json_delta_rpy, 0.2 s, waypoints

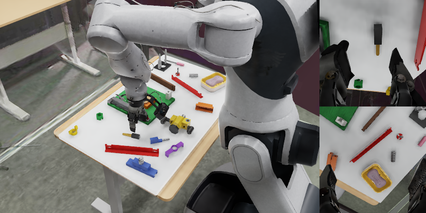R 369 -237 263, 35 24 -91, 57 -82 0, 109. L 348 174 63, 4 1 -100, -26 96 0, 54. Camera -219 846 883, 43 -64 -64, -83 -56 0

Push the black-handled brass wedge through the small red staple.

{"right": {"rotation": {"roll": 0.0, "pitch": -0.1, "yaw": 0.1}}, "left": {"position": {"x": -11.6, "y": 3.6, "z": -3.1}, "rotation": {"roll": -0.1, "pitch": 1.4, "yaw": 0.5}, "grip": 0.46}}
